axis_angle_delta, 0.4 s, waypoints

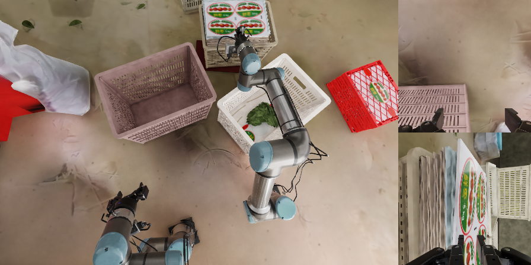R 950 -377 393, 88 -25 -41, 40 -11 91, 22. L 372 361 420, 46 2 -89, -3 100 1, 88. Camera 354 81 1186, 19 -9 -98, -35 -94 2

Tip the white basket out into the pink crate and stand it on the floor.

right position: -3.2 1.0 4.2; gripper: 5.4
